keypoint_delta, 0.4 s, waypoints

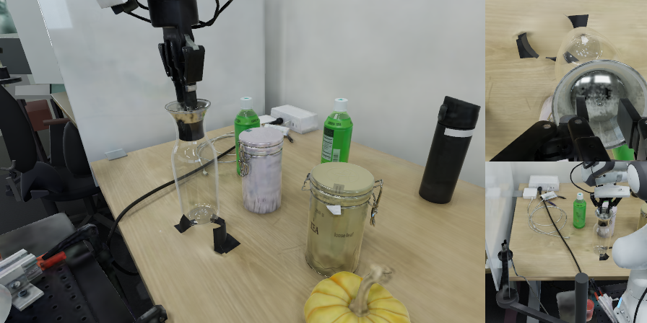R -105 125 510, 1 100 0, -55 1 83, 30. Camera 389, -2 45 89, 100 4 0

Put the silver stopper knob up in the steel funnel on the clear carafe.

R501438501529499452467499549
